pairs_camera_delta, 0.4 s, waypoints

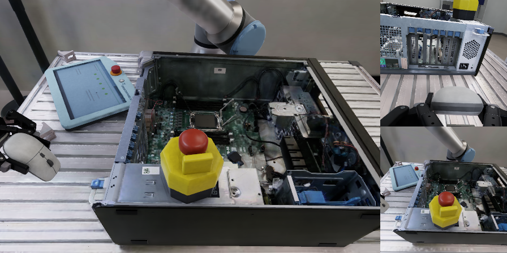R -306 60 459, 85 47 22, -15 63 -76, 62. Camera 480, 5 -69 -73

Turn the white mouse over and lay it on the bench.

position x=-11 y=+36 z=+20 rotation rx=+6.7 ry=+3.0 rz=+3.2 grip=-41
